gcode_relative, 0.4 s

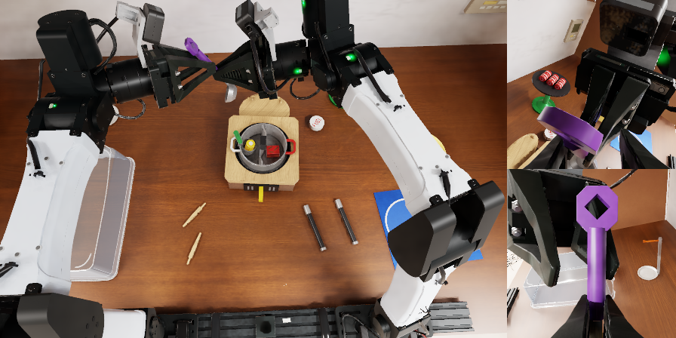R 416 66 354, -1 98 -18, 98 -3 -21, 11. L 411 91 381, 34 -93 -15, -81 -37 45, 34. Camera 67 26 796, 36 -1 -93, -4 -100 0

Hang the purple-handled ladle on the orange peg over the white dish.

T1 G91 G1 X0.0 Y0.0 Z0.0 A0.0 B0.0 C0.0 S0.0
T2 G91 G1 X-0.1 Y0.6 Z0.0 A0.2 B-0.2 C0.1 S32.5
